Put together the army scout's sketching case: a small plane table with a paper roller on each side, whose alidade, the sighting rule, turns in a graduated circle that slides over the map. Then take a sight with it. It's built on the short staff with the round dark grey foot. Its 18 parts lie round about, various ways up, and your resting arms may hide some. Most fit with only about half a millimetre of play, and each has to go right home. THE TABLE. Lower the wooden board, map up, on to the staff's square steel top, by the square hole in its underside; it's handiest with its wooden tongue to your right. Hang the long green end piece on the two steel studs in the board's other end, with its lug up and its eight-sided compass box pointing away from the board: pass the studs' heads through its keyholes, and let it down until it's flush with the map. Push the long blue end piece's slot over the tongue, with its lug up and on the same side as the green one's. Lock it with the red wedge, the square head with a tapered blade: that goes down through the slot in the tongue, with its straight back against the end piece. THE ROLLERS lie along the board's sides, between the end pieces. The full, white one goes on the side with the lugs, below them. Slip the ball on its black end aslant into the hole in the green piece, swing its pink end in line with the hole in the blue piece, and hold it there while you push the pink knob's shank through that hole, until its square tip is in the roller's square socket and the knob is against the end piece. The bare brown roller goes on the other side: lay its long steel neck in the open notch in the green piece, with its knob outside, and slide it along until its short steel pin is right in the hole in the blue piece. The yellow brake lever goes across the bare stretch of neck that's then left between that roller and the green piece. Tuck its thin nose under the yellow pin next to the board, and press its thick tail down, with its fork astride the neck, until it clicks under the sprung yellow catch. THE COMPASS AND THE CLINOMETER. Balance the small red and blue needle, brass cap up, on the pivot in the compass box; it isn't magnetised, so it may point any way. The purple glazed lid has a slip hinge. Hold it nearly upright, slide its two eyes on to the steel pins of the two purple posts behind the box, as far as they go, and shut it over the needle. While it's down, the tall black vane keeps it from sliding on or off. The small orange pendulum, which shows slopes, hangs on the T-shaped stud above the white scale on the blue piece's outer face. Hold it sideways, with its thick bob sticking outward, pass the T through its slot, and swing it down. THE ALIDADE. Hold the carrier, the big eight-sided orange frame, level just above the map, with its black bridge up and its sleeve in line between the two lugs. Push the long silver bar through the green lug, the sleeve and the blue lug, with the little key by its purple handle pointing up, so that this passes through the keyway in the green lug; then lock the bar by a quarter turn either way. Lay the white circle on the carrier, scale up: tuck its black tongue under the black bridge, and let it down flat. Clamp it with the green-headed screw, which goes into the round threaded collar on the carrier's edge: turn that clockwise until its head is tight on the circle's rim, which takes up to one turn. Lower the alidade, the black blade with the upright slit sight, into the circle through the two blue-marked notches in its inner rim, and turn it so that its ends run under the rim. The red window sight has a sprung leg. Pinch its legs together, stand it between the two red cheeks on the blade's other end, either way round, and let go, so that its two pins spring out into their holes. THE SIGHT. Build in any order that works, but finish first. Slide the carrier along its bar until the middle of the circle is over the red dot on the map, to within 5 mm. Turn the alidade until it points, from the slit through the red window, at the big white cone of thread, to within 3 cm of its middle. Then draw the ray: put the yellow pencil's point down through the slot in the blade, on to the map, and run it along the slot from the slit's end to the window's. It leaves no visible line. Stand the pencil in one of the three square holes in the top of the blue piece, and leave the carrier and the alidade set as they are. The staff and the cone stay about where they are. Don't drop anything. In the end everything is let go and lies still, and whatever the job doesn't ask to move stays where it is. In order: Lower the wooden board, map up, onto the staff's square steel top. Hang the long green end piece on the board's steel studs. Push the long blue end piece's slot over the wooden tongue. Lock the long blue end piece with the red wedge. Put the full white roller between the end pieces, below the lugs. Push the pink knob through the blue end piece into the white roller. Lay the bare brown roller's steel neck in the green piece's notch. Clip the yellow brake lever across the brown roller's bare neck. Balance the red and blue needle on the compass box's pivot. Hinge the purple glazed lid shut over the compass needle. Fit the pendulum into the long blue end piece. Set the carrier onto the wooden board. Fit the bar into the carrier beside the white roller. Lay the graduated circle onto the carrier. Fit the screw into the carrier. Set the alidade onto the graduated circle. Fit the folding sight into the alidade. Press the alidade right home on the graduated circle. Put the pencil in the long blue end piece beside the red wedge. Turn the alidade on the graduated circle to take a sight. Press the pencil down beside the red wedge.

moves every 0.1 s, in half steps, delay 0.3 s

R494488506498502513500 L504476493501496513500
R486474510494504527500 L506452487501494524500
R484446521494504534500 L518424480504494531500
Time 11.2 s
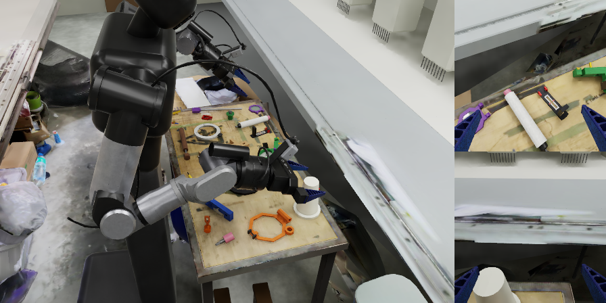C538 R562679449593527525527498404104e437671412 L522682580580559488487499401103e406654586

R483444522493504541500e664498502 L517424478503490540500
R481448526493504543500e692476506 L520434477505492539500
R480454523489504546500e702432479 L519454482504490541500
R481468521489504546500 L518468480503490543500e628364531
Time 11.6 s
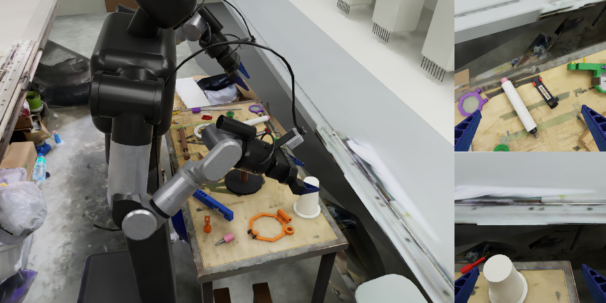C538 R557675452582553520524501403104e457669411 L523671576562578493495495400103e428643601

R485482516487504542500 L518472480503490543500e617374507
R480496506484504547500e623318444 L516474487503486543500
R485492509485504545500e588362500 L516474482503488540500
R485496516489506546500 L515478481501492532500e577444467
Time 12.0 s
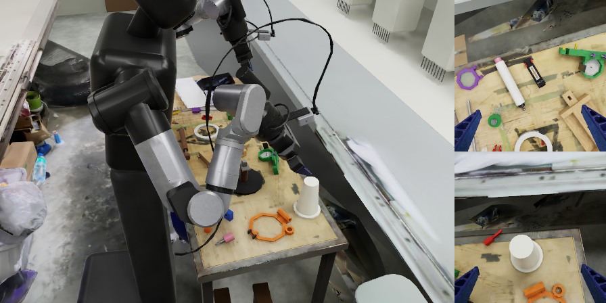C538 R552670458563576517521504402104e489654405 L525664572538592497503496400103e455624609

R485496516489506546500 L510484488501492524500e550440475
R482496517489506546500e545422541 L508490498502494511500
R483496515490508544500e537428546 L504496501
R489496510493508533500
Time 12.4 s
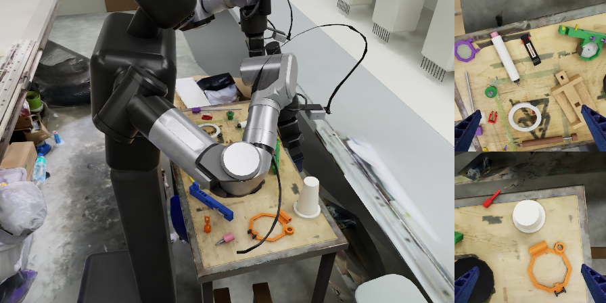C538 R547670460532594508517502401104e508627402 L527660568512599500510499401103e473612604

R492498509494504524500 Le492468505
R492500505496502514500 Le492468505
L501498506
hold
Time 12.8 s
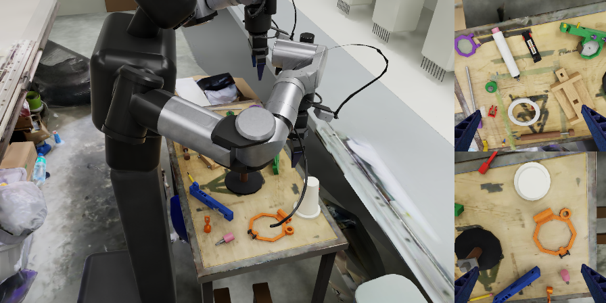C538 R543669464504600501513501401104e515616410 L528659567509600501512500401103e476608603

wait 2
R495492485512506503500 L487524484499494502500
R491484473523514505500 L473548468498488503500
R490476457533522507500 L456570454499486504500
R483472453539524509500e437474392 L450580446499484504500e496510502
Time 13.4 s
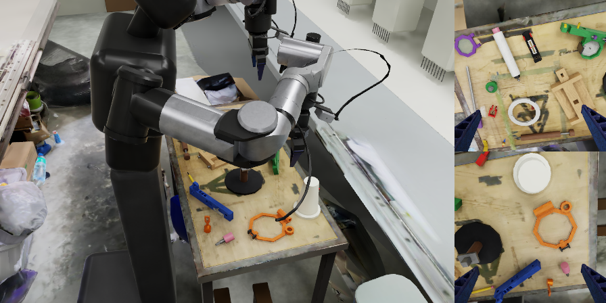C538 R542669464500600502511502401104e514614410 L528660567509600501514500401103e475605603

R487470444539526509500e422466392 L445586442499484504500e500512500
R485472442538526511500 L446584448499482504500
R483472446540526512500 L445586442498484506500
R487472444541528510500 L443586441498484506500
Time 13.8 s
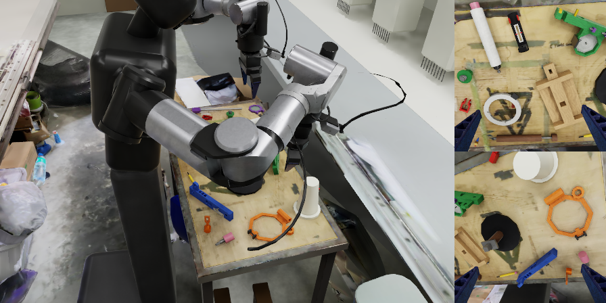C538 R539662454495595531493531405104e502611390 L518676557507600501529499404103e474610603

R488474445538528511500 L444584440498482506500
R488476445536526511500 L443584441498482506500
R491482456528520509500 L445582442497484505500
R494488465520518506500 L443580444497484505500
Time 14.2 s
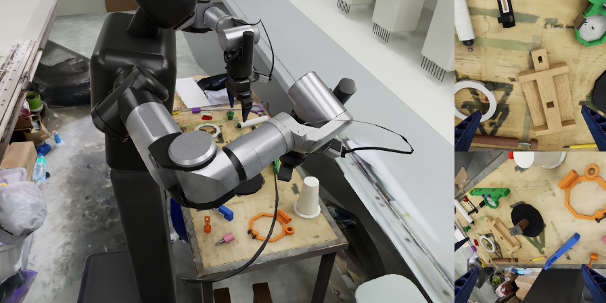C538 R536656445496582556475554419104e487608377 L510692546504600501541500409103e476618601

R497494483511510502500 L455562456499486504500
R501502491 L464546464499490504500
L483524482
L491508496
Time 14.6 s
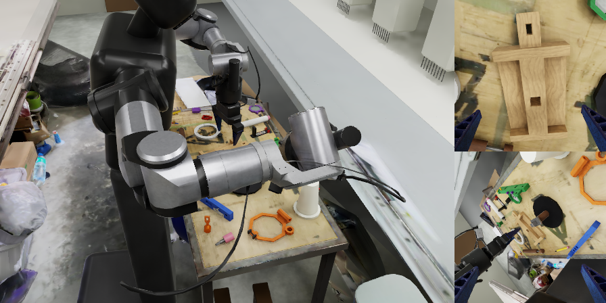C538 R534652437500570571462566435104e476605371 L500708535501600500553500415103e478630596

hold
hold
hold
L502522501
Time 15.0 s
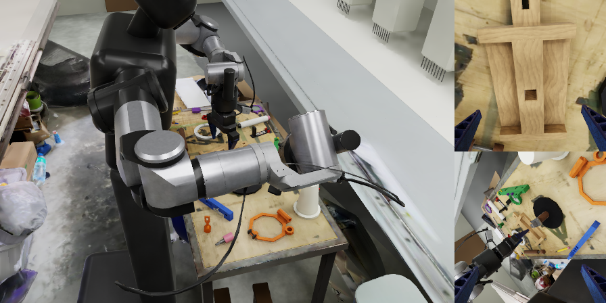C538 R534652437501570572462566436104e475604371 L496713531500600500555500417103e479635594

L502544501
L497546501
L497538501
L498530499
L497524498
L498514499
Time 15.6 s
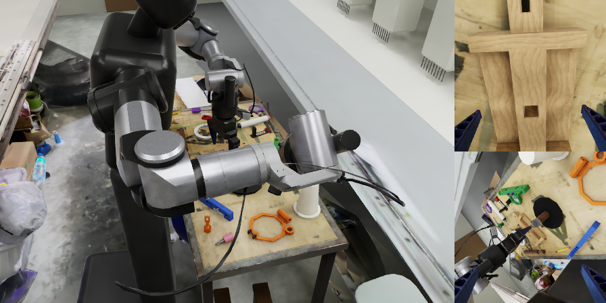C538 R534652437501570572462566436104e475604371 L497721532500600500556500417103e477638593

L498506499
hold
hold
hold
